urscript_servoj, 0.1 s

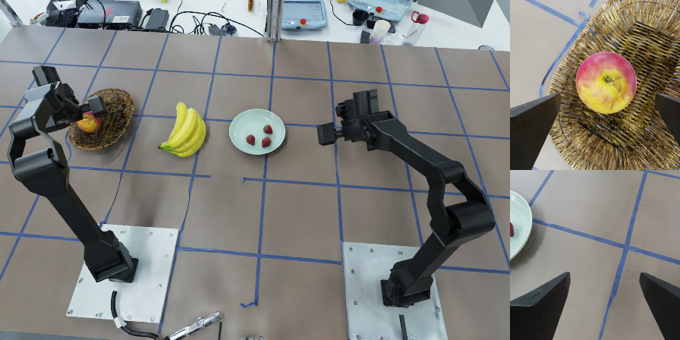R joints 18 105 74 -20 0 0, 459 -221 127, 61 20 -77, 31 -95 0, 64. L joints 29 121 96 -36 0 0, 452 621 92, 41 23 -88, 48 -88 0, 86. Camera -101 3 853, 47 3 -88, 8 -100 1
servoj([0.3149, 1.8326, 1.2988, -0.3427, 0.0041, -0.0062]) # right
rq_move(65) # right
servoj([0.5073, 2.1195, 1.6735, -0.6300, -0.0034, 0.0059]) # left
rq_move(0) # left

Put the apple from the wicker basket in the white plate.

rq_move(64) # right
servoj([0.5040, 2.2669, 1.7342, -0.5454, -0.0085, 0.0045]) # left
rq_move(1) # left
